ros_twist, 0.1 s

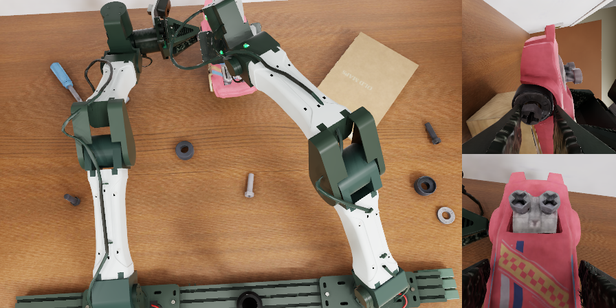R 556 16 144, 70 9 -71, 13 -99 0, 87. L 605 96 105, 13 -99 -2, -19 -5 98, 33. Camera 16 28 886, 33 -1 -94, -5 -100 -1

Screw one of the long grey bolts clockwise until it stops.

right_twist: {linear: {x: 0.000, y: 0.000, z: 0.000}, angular: {x: 0.00, y: 0.00, z: 0.00}}
right_gripper: {position: 0.074}
left_twist: {linear: {x: 0.001, y: 0.002, z: 0.010}, angular: {x: 0.00, y: 0.00, z: 0.00}}
left_gripper: {position: 0.034}
